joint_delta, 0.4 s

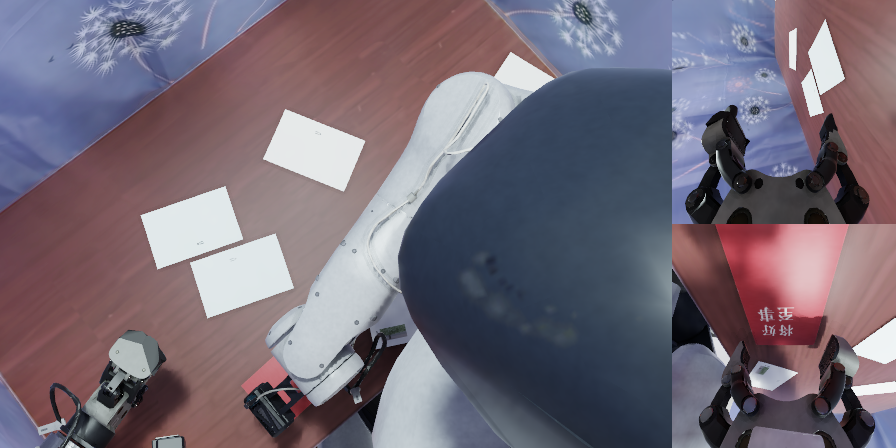R joints -20 -100 -22 -84 -23 14 74, 182 121 17, -1 0 -100, 100 0 -1, 102. L joints 52 -18 -16 -79 117 39 56, 333 279 144, 25 -93 -26, -7 25 -97, 102. Camera 171 98 1064, 13 -12 -98, -67 -74 0

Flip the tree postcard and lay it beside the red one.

R550555507379524593521501 L500500500500500500500501
